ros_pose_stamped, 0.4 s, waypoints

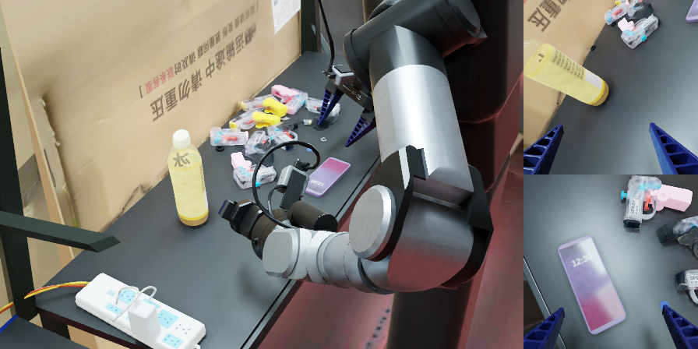R 239 -166 93, 33 50 -80, 88 -47 7, 91. L 243 199 123, 68 -62 -40, -71 -42 -56, 80. Camera -250 1036 919, 39 -71 -59, -88 -48 0
right_pose: {position: {x: 0.2394, y: -0.1660, z: 0.0927}, orientation: {x: -0.808, y: -0.499, z: -0.283, w: 0.132}}
right_gripper: {position: 0.0906}
left_pose: {position: {x: 0.2426, y: 0.1994, z: 0.1225}, orientation: {x: 0.637, y: -0.540, z: 0.549, w: 0.023}}
left_gripper: {position: 0.0800}

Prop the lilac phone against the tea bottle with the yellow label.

right_pose: {position: {x: 0.2375, y: -0.1472, z: 0.0821}, orientation: {x: -0.740, y: -0.622, z: -0.202, w: 0.158}}
right_gripper: {position: 0.0858}
left_pose: {position: {x: 0.2450, y: 0.1925, z: 0.1265}, orientation: {x: 0.502, y: -0.670, z: 0.547, w: 0.018}}
left_gripper: {position: 0.0748}
